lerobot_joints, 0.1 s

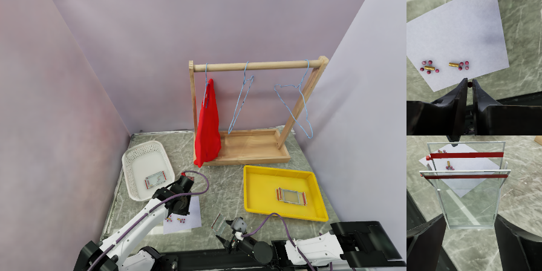R joints 88 78 12 52 36 8, 107 10 108, 62 76 -19, 78 -63 2, 66. L joints -34 73 48 -48 -5 -20, 194 174 97, 31 -11 -95, -24 -97 3, 6. Camera -53 73 893, 66 -1 -75, -5 -100 -3
{"right_j1.pos": 87.7, "right_j2.pos": 77.7, "right_j3.pos": 12.0, "right_j4.pos": 51.8, "right_j5.pos": 36.0, "right_j6.pos": 7.7, "right_grip.pos": 76, "left_j1.pos": -34.2, "left_j2.pos": 72.6, "left_j3.pos": 48.3, "left_j4.pos": -47.5, "left_j5.pos": -4.9, "left_j6.pos": -19.8, "left_grip.pos": 7}

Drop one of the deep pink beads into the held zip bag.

{"right_j1.pos": 87.7, "right_j2.pos": 77.7, "right_j3.pos": 12.0, "right_j4.pos": 51.8, "right_j5.pos": 36.0, "right_j6.pos": 7.7, "right_grip.pos": 62, "left_j1.pos": -40.4, "left_j2.pos": 66.1, "left_j3.pos": 58.2, "left_j4.pos": -63.2, "left_j5.pos": -7.3, "left_j6.pos": -19.6, "left_grip.pos": 0}
